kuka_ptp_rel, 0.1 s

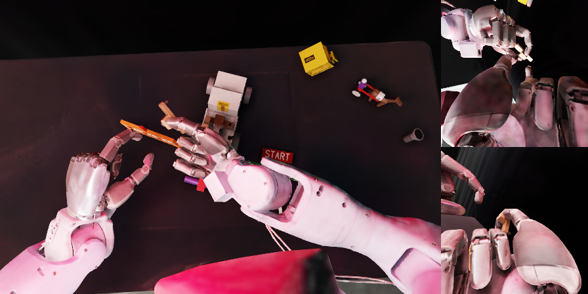R joints 41 -28 28 106 22 -32 2, 444 99 252, 47 76 45, -12 -45 88, 10, tips -47 -80 195, -45 -98 196, -28 -75 101, -8 -76 93, 11 -84 84. L joints 32 -71 24 114 -89 -59 8, 401 150 246, 53 -80 -28, 79 36 49, 31, tips -49 75 196, -47 115 195, -28 79 97, -7 80 91, 12 87 82. Camera 240 24 946, 20 -2 -98, -11 -99 0

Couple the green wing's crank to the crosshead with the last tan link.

R: GRIP(0.0)
L: PTP_REL {A1 -3.21, A2 2.17, A3 3.64, A4 -0.50, A5 -0.14, A6 -0.05, A7 0.70}
L: GRIP(33.3)
